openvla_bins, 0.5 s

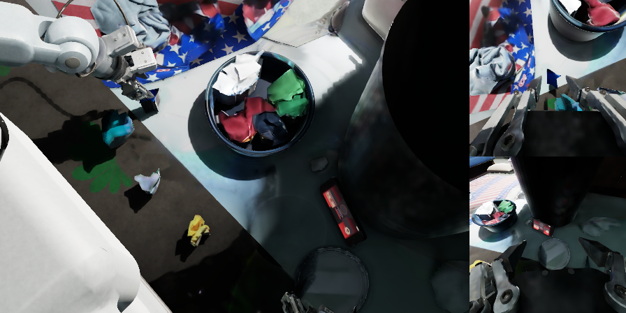R 182 256 1101, 43 -49 76, 85 50 -16, 101. L -197 -158 1319, 32 14 94, 35 90 -25, 48. Camera 1352, 0 -27 -96

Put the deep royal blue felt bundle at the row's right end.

128 128 128 128 128 128 255 128 131 130 128 125 130 118
